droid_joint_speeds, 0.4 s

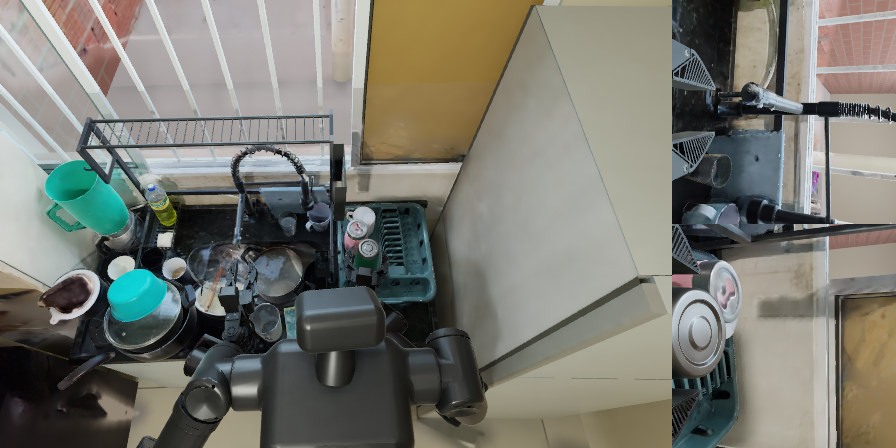R joints 4 -20 42 -105 -17 1 -54, 464 -120 154, 96 -19 -21, -20 -98 0, 92. L joints 45 32 1 -140 27 7 27, 381 273 231, 96 5 -26, 5 -100 0, 37. Camera -107 0 1368, 48 -1 -88, -3 -100 0

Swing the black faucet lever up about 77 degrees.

[0.32, -0.08, 0.17, -0.34, 0.23, 0.00, -0.28, 0.10, 0.00, 0.00, 0.00, 0.00, 0.00, 0.00, 0.00, 0.65]
